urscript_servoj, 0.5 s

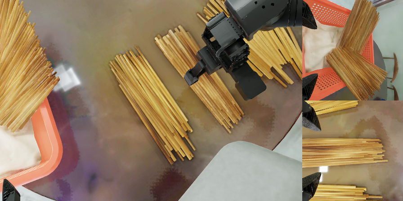R joints -71 -64 90 -111 31 -38 70, 337 -240 77, 0 0 -100, 0 100 0, 89. L joints 20 11 30 -155 -14 75 -56, 373 345 203, 79 -20 -59, -26 -97 -2, 92. Camera 192 33 989, 17 -11 -98, -54 -84 0
servoj([-1.2430, -1.1090, 1.5755, -1.9424, 0.5370, -0.6604, 1.2296]) # right
rq_move(11) # right
servoj([0.3426, 0.1849, 0.5175, -2.7053, -0.2512, 1.3061, -0.9747]) # left
rq_move(0) # left

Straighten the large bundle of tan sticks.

servoj([-1.2670, -1.3287, 1.4828, -2.2940, 0.3756, -0.5824, 1.3829]) # right
rq_move(0) # right
